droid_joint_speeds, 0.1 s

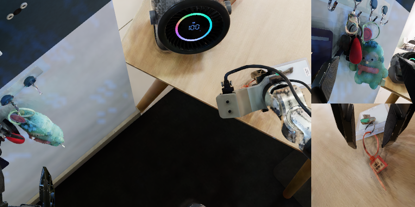R joints 3 -72 8 10 -3 20 43, 215 -420 24, 34 -23 -91, -77 49 -41, 35. L joints -46 9 7 21 -26 14 -44, 421 15 218, 62 -73 29, -79 -57 24, 80. Camera 243 -118 974, 11 -13 -99, -75 -66 0

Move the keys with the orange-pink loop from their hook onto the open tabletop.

[0.44, -0.37, -0.52, -0.41, 0.31, 0.17, 0.17, 0.55, 0.00, 0.00, 0.00, 0.00, 0.00, 0.00, 0.00, 0.00]
